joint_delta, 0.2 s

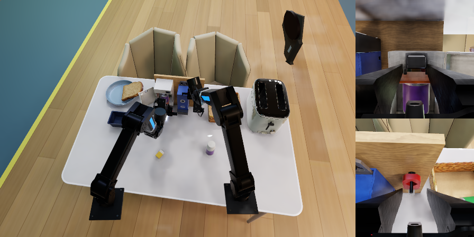R joints 20 131 86 -3 18 -160, 552 -156 180, 66 -14 -74, -18 -98 3, 41. L joints -26 161 82 63 -15 -7, 549 41 91, 93 -18 -31, 19 98 0, 38. Camera -191 -28 1101, 54 0 -84, -4 -100 -3

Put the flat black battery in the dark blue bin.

R514436457496512518501 L502509514484504502496
